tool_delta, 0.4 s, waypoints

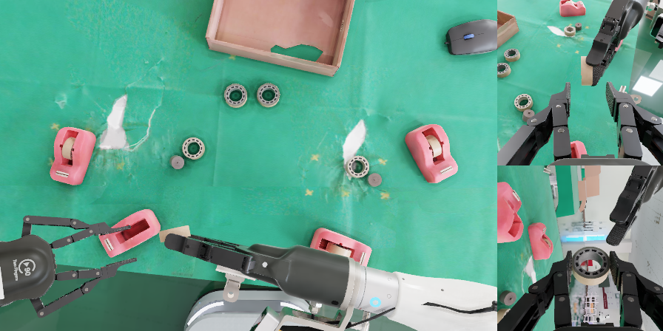R -107 538 -78, -97 6 23, -5 -100 7, 42. L -170 503 -80, 87 47 15, 21 -8 -97, 38. Camera 709, -1 100 5, 100 1 0

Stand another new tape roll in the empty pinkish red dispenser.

R498501499500500500489 L500499512500500500499
